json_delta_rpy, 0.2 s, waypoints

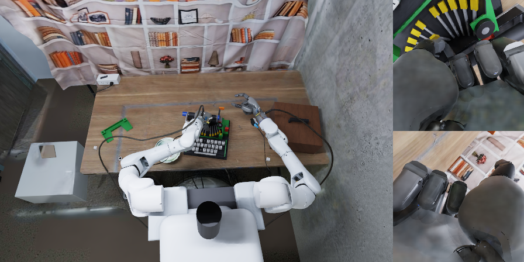R 623 -216 182, 31 91 -26, -86 39 33, 70, tips -56 -125 235, -57 -211 235, -14 -138 140, 5 -143 133, 20 -150 124. L 510 -53 98, -8 -3 -100, 100 1 -8, 0, tips -57 163 213, -58 169 213, -32 150 130, -9 154 129, 2 168 111. Camera -173 44 1332, 47 -2 -88, -6 -100 -1

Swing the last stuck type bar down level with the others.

{"right": {"position": {"x": 0.0, "y": -0.8, "z": 0.0}, "rotation": {"roll": -0.1, "pitch": 0.2, "yaw": -0.1}, "grip": 0.73}, "left": {"position": {"x": -2.0, "y": -0.6, "z": -2.4}, "rotation": {"roll": 1.5, "pitch": 1.4, "yaw": -0.4}, "thumb": {"thumb_x": -0.1, "thumb_y": -0.2, "thumb_z": 0.1}, "little": {"little_x": 0.0, "little_y": 0.1, "little_z": 0.0}}}
